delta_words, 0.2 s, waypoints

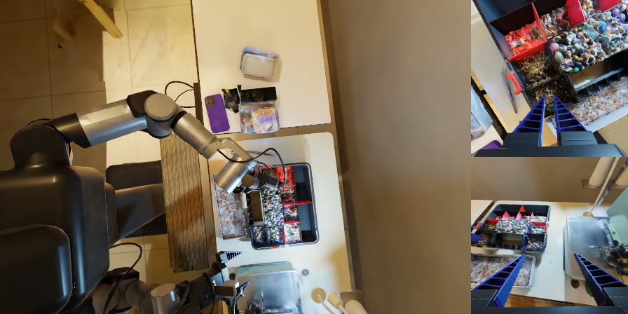R 26 877 -341, 78 59 18, 21 1 -98, 103. L 68 975 -34, 28 95 -14, -31 -5 -95, 20. Camera 1039, 0 100 5, 100 0 0

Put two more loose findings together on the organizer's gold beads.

L left 6 up 16 away 5 tipaway 0 open 2
